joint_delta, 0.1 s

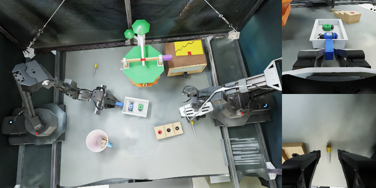R joints -3 -12 58 19 46 69, -52 -270 35, -25 -3 -97, 9 -100 0, 35. L joints 35 26 59 52 -68 -4, 66 99 31, -26 -91 -32, -96 28 1, 16. Camera -184 -12 1019, 28 -1 -96, -9 -100 -1

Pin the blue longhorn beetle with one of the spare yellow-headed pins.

R504500497501502496501 L499512501496500510484
